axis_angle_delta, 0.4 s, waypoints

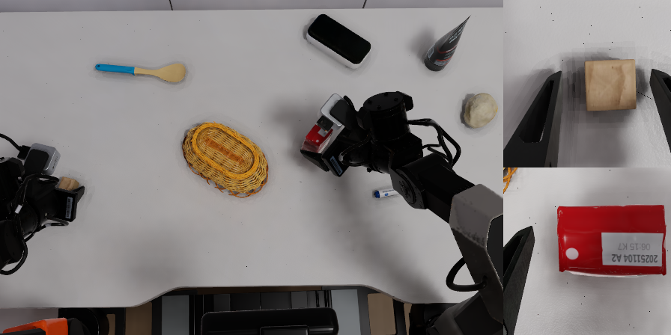R 349 -112 68, 47 55 -69, 77 -64 0, 81. L 274 348 18, 55 -15 -82, -25 -97 0, 50. Camera 31 13 909, 30 0 -96, -1 -100 0

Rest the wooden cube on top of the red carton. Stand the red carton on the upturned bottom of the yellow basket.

right position: 0.0 0.0 0.0; gripper: 2.5
left position: 0.0 -0.1 0.0; rotation: -0.89 -0.15 -0.43 0.1; gripper: 0.0
